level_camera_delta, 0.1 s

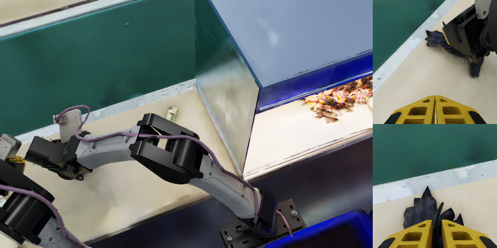R -290 1018 570, -12 59 80, 99 -1 15, 8. L -403 955 461, 44 62 66, 83 0 -55, 0. Camera 1075, 0 86 51, 100 0 0

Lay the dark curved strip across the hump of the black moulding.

R502509497497499499498 L500500500
